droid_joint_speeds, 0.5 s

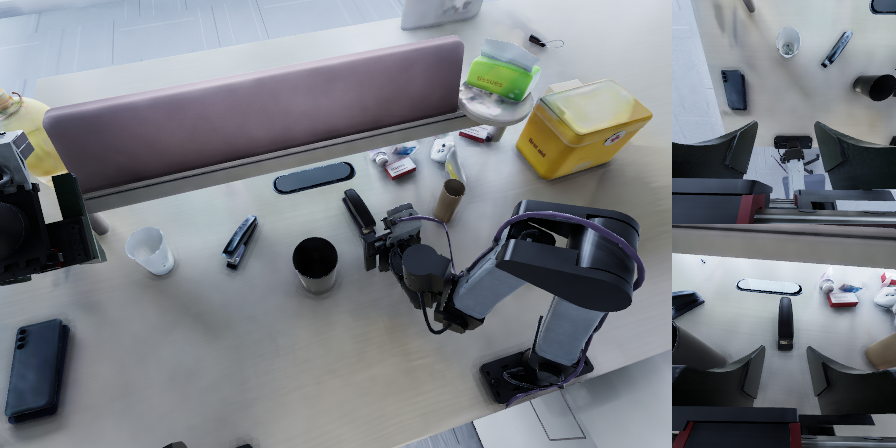R joints 45 106 21 73 38 7, 332 -118 62, 98 11 -17, 11 -99 2, 64. L joints 10 85 111 -88 5 9, 272 351 324, 48 0 -88, 0 -100 0, 87. Camera -24 80 747, 50 -15 -85, -29 -96 0

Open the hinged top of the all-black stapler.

[-0.08, 0.15, 0.13, 0.03, -0.07, -0.02, 0.27, 0.00, 0.00, 0.00, 0.00, 0.00, 0.00, 0.00]
